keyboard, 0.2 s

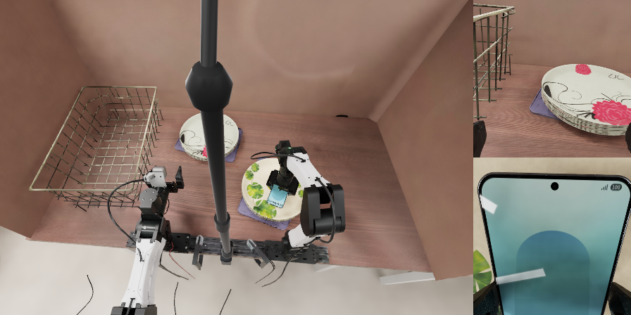R 205 869 398, 1 100 -7, 91 -4 -41, 70. L -255 778 445, 4 8 100, 100 -7 -4, 97. Camera 964, 2 84 54, 100 -2 0

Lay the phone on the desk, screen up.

R> f1 s1 k1 x11
